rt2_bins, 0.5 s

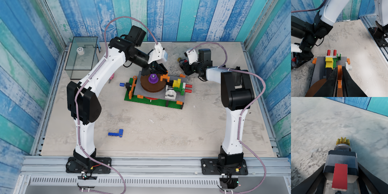R 554 -169 43, 67 42 -61, 51 -86 -3, 44. L 339 -32 266, -13 -85 -52, -99 15 0, 6. Camera -177 29 949, 49 2 -87, 2 -100 -2

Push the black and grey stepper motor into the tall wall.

0 125 118 207 123 124 77 255 128 128 128 128 128 128 255
